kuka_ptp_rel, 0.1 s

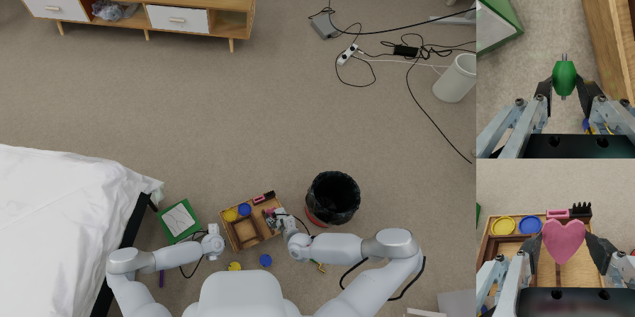R joints 21 36 -101 110 92 13 36, 495 -160 254, 71 27 -65, 32 -95 -4, 55. L joints 10 -56 66 -92 -117 9 -59, 394 113 88, 26 1 -97, 5 -100 0, 30. Camera 46 -5 1562, 50 0 -87, -3 -100 -1

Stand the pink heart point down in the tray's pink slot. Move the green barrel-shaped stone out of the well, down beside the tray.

R: PTP_REL {A1 -2.75, A2 1.53, A3 1.38, A4 -2.77, A5 -2.82, A6 3.60, A7 0.06}
R: GRIP(14.3)
L: PTP_REL {A1 1.39, A2 -0.12, A3 -0.37, A4 1.49, A5 1.20, A6 0.22, A7 1.26}
L: GRIP(0.0)
